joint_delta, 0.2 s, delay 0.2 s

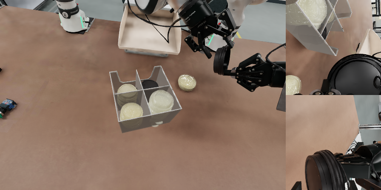R joints 42 45 16 -74 -9 175 -94, 540 240 317, 40 73 -55, 27 47 84, 67. L joints 19 35 -29 -88 -37 92 33, 570 290 260, -43 -76 -49, -24 -43 87, 1. Camera 932 5 567, -59 2 -81, -9 99 9

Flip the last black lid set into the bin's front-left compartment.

R499496500496496499503499 L500498501499500503500499
